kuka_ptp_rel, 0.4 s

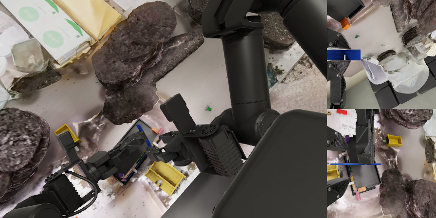R joints -95 -20 143 -152 -113 -68 -78, 272 -8 275, 50 23 -83, -6 -95 -30, 50. L joints -44 57 -68 -105 93 39 -28, 326 12 259, -7 -94 -32, -52 -24 82, 21. Camera 178 68 946, 22 -23 -95, -72 -69 0

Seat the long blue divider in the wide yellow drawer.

R: GRIP(49.5)
L: PTP_REL {A1 0.66, A2 -0.26, A3 -0.09, A4 0.36, A5 0.44, A6 -0.71, A7 -0.53}
L: GRIP(0.0)
